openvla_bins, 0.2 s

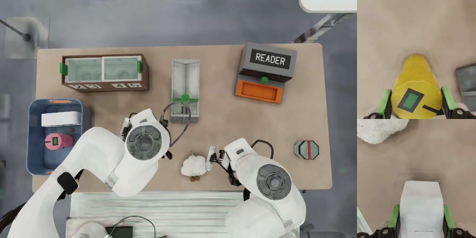R 203 156 763, 2 8 100, 26 -96 8, 47. L -62 76 752, 1 8 100, 26 -96 7, 60. Camera 845, -1 -8 -100

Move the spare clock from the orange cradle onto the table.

128 128 128 128 128 128 24 128 128 130 128 128 128 64
